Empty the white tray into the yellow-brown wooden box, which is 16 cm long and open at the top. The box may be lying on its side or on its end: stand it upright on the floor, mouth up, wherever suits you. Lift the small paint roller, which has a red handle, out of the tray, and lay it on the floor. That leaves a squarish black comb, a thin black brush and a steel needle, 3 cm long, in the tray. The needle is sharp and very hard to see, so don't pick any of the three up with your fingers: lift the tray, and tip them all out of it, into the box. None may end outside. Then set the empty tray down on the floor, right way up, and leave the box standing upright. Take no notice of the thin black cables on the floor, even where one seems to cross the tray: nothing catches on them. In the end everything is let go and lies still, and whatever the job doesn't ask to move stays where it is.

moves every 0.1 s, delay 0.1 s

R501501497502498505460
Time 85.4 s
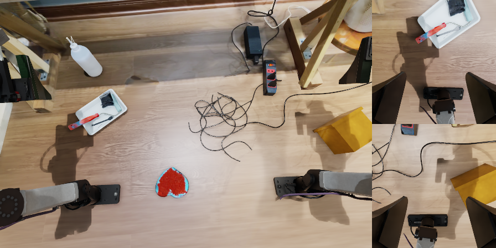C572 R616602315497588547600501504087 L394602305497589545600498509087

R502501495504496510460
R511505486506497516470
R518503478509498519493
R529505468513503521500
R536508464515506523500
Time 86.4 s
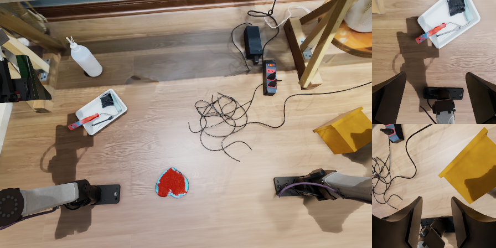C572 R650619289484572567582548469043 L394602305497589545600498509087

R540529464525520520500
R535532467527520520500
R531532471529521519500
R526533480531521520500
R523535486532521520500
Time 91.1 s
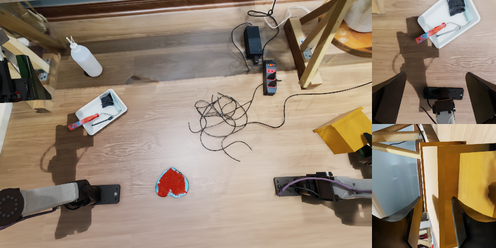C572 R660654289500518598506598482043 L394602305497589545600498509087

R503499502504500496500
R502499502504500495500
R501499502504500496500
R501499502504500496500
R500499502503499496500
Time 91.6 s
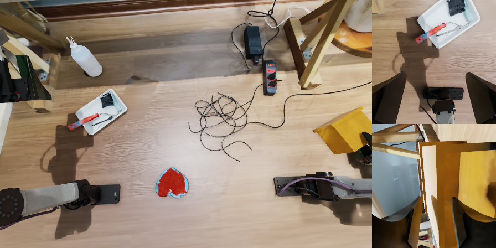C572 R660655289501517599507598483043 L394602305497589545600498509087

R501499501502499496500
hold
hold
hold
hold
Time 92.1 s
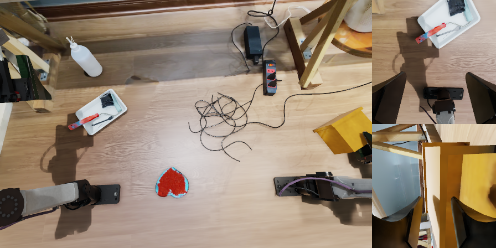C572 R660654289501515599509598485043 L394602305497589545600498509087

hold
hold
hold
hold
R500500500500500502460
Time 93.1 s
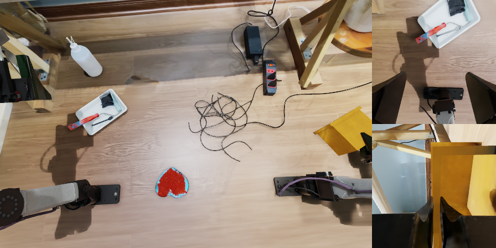C572 R660651290500509600506599491008 L394602305497589545600498509087

R499500499494500500493
R495488500494500503493
R492477502493498502493
R490467505492496502493
R481467513492491502493
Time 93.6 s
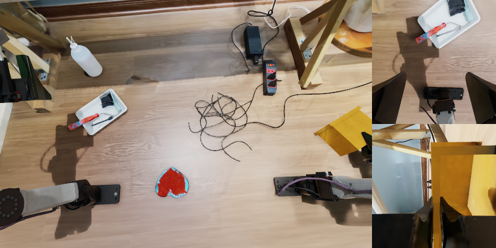C572 R659649290499519598511598481008 L394602305497589545600498509087

R471467521493487502493
R451468530493480503493
R438469535492476503494
R427469532492473502493
R422469528491472501493
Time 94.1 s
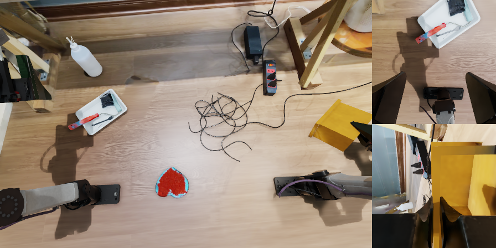C572 R643646301475540588533589469008 L394602305497589545600498509087

R419469518491472501493
R417468511491472500493
R416468500493473498493
R416468493494473496493
R420470486496473494493
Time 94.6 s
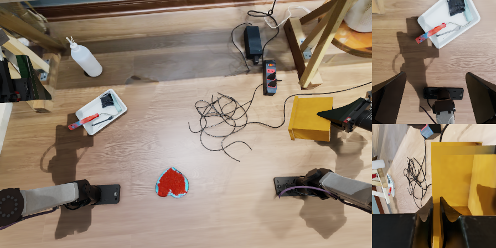C572 R611642306448558563561576479008 L394602305497589545600498509087

R425472483497473492493
R431474483501474491493
R436476485504474490493
R438478487506474490493
R439479491508474490493
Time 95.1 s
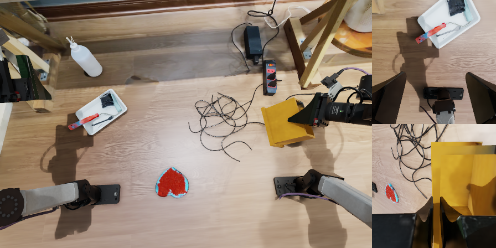C572 R583639298440571536579560514008 L394602305497589545600498509087

R436479493511475491493
R433479497514475493493
R425481499517475496493
R418481500519476498493
R415483494520475501493
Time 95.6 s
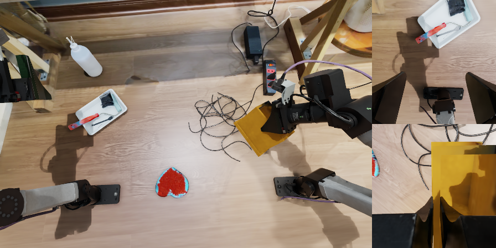C572 R557640290442580518572539557008 L393602305497589545600498509087

R414483489519474503493
R419488492518472500493
R422493495516468496493
R423494502517466494493
R423495504516465493493
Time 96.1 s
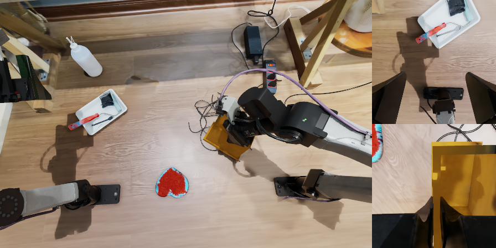C572 R528644282447585506541520589008 L393602305497589545600498509087

R429494502515468493493
R435495500513470493493
R444494500510476496493
R449494501508481499493
R461501502506488502493
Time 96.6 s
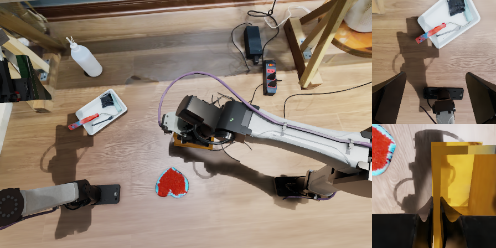C572 R500647282454589500505503600008 L393602305497589545600498509087

R469508502504493504493
R481510502501497505493
R484507503500500507493
R489504503499501506493
R493504501498501504493
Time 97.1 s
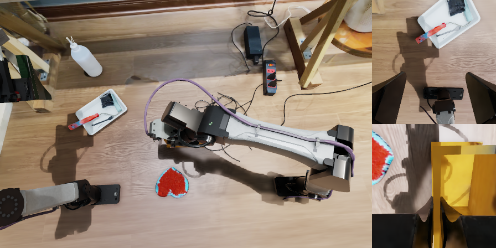C572 R495653282455589500499500600008 L393602305497589545600498509087

R493499501498501504493
R494499500498501504493
R494498500498501504493
R495498499498501503493
R496498499498501503493
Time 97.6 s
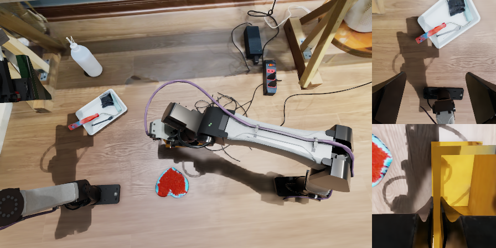C572 R495654283454589500499500600008 L393602305497589545600498509087

R496498499498501503493
R496498499498501503493
R497498499498501502493
R498498498
R498497498
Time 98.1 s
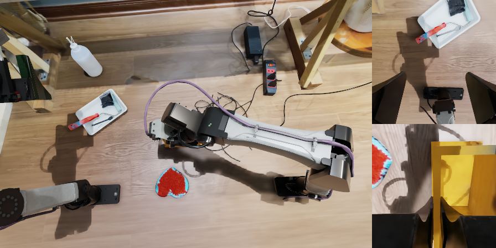C572 R494654283453588500499500600008 L393602305497589545600498509087

R498497498
R498497498
R498497498
R499498499
R499498499
R498498498
R498498498499501501527 L499504505502507502460
R499498499499501501527 L498509511504515504460
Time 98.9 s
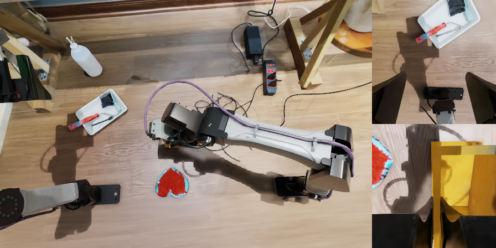C572 R494654282453588499500501600011 L393603305497589545600499509071

R507491497498500497523 L497523515503524506468
R517485495498500492500 L497531518503531506491
R519471496498500491500 L497542519502538507495
R521464497498501490500 L497549520501542507500
R520461501500503493500 L499555519500545507500
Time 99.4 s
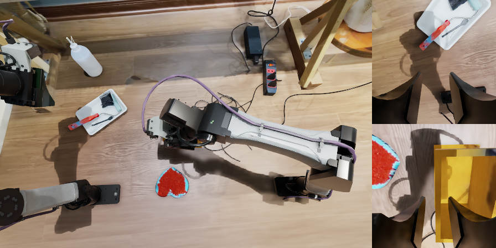C572 R493643282451587498501502600034 L392620309506593537597504475040

R521463505500505494500 L499558519499545507500
R534474514501512495500 L499562517497543506500
R544478523503518498500 L499564516495541505500
R570483529503524496540 L500558513495536503500
R586481532504528496540 L500551510495531502500
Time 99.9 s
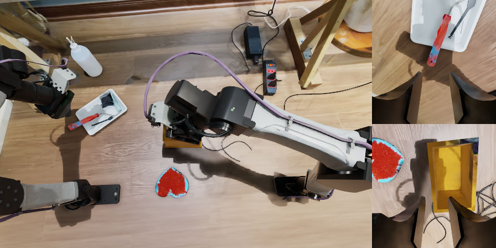C572 R502631286450586504514504599049 L390645311513597521574505433040

R593479533505529496538 L503540506496524501500
R595482532504529495515 L505534503496520500500
R594486530503528493509 L506522500496513498500
R596491527502528492500 L506515497496507497500
R595492525501526491500 L506508496497504497500
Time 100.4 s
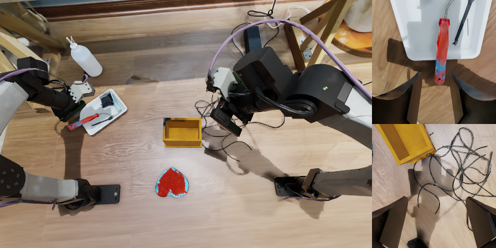C572 R535619299452584526549502587086 L390657312515598514559503419039

R595490522500524492500 L506506496497503497500
R593488522500524493500 L506506495497502497500
R592490521499524493500 L506506495497502497500
R590493520498523492500 L506505495497502497500
R587494521496522492500 L506505495497502497500
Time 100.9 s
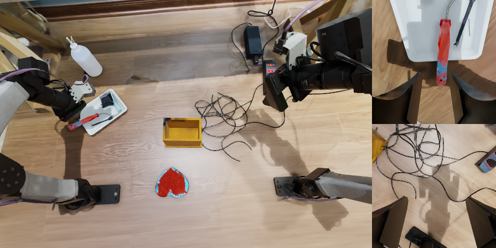C572 R570612313466583545580500560086 L390657312515598514558503419039

R585488522497522494500 L506505495497502497500
R583485522498522495500 L506504495497501497500
R576491520496520496500 L505502496498501498500
R569496518494518496500 L504501496
R556500514494514497500 L503500496
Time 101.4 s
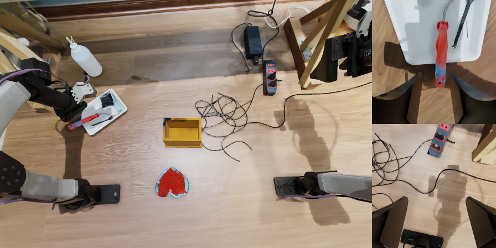C572 R603602326485580558596499526086 L391658312517598513557501418039

R546500511494512497500 L502500497
R531502505495507497500 L501499498
R521503503496503496500
R511507498495500497500
R508508497494499497500
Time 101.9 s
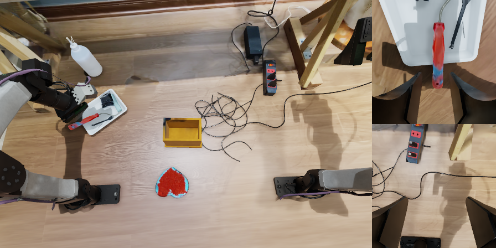C572 R615599331493579561599498513086 L391658311517598511557499418039

R506509497494499497500
R506510497494499497500
R506511496494499497500
R506511496494499497500
R505510497494499497500
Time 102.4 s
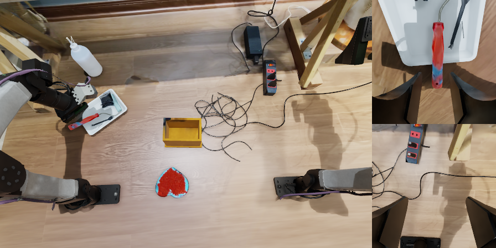C572 R615600331493580560599498514086 L391658311517598511557499418039

R504508497495499497500
R504504498497499497500
R503499498
R502497499
R501497500
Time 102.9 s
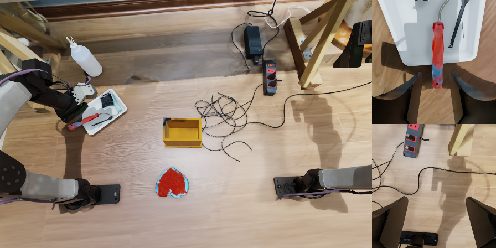C572 R616602330493583556599497516086 L391658311518598511557499418039

hold
hold
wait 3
L501507504501500500500
L502515508503500500500
L502523508
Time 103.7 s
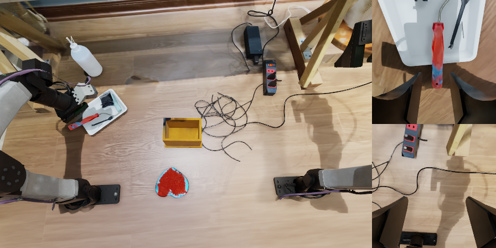C572 R616601330494583556599496515086 L392659311518598511556499417039

L502529508
L501529508
L500529508501499500500
L500522505
L500516503500499500500
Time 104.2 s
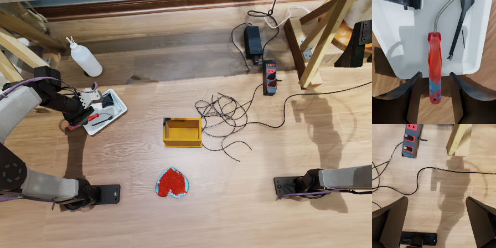C572 R616601330494583556599496515086 L393668311518598510555499417039

L500510502
L499508504
L499508504
L499507503
L499507503
L499507503
L499507502
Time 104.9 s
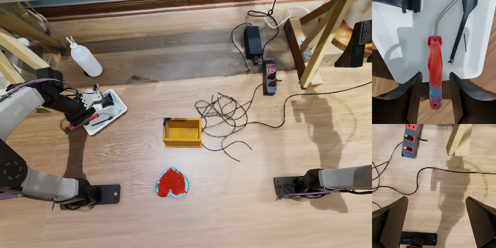C572 R616601330494583556599496515086 L393669311518598510555499417039

L499505501
L500502501
hold
hold
hold
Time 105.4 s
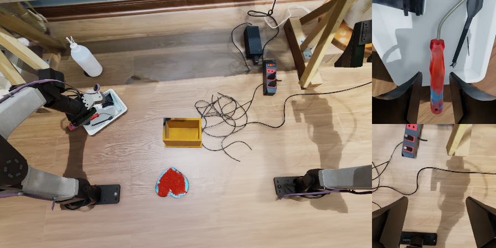C572 R616601330494583556599496515086 L393670311518598511556499417039

hold
L500500499500500500460
L500500499500500500460
L500500499500500500479
L500500499500500500483
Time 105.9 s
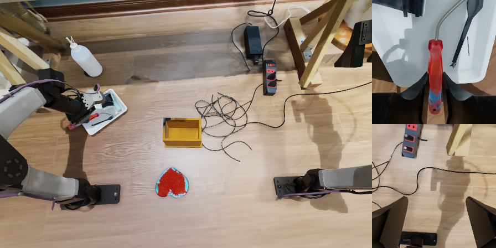C572 R616601330494583556599496515086 L393670311518598511556499417017

L500500499500500500483
L500500499500500500483
L503494500500500498490
L507489500500499497490
L509486500500499496490
L511482501501499495490
L513478503502500494490
L514473507503500494490
L515468510505500493490
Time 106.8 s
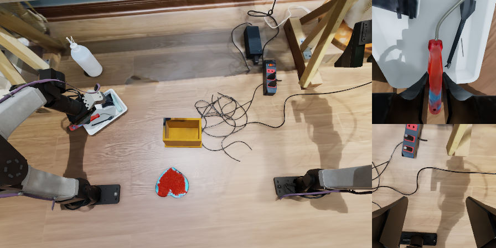C572 R616601330494583556599496515086 L395670310521597509557495418018

L516465512506500492490
L515463512508500491490
L515460513509501491490
L510464512509501494490
L506469512508501497490
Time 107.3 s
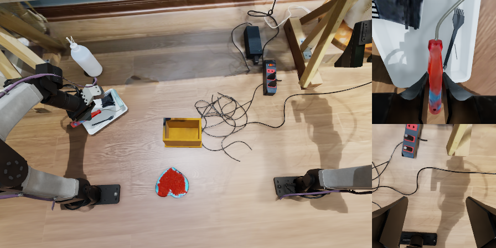C572 R616601330494583556599496515086 L399663314528595513557495418018

L504475508507501498490
L503478506506501498490
L503478506506501498490
L503478506506501498490
L503478506506501499490
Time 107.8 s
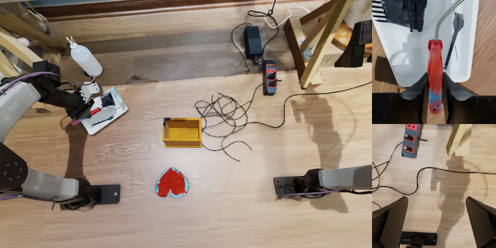C572 R616601330494583556599496515087 L399663314528595514557495418018

L503478506505501499490
L502481506505500499490
L502488505503500499490
L501497501
L501501499
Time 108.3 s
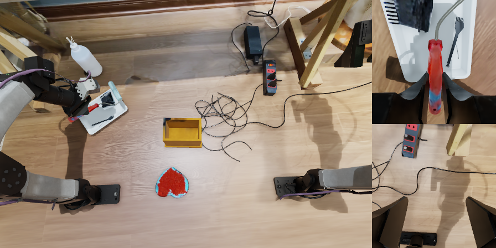C572 R616601330494583556599496515087 L400657316529594519557499418018

hold
hold
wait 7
L506500503500490501490
L513498505499480501490
L528493507500469501490
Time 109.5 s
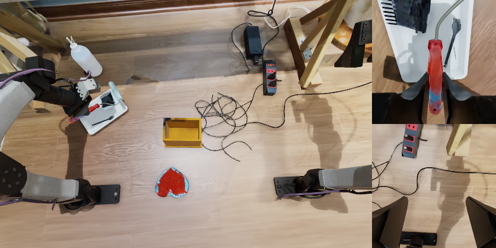C572 R616601330494583556599496515087 L403657315530594518561496421018

L537489509501461502490
L547489512503456503490
L552492513503453503490
L557501514504453501490
L558506515506452500490
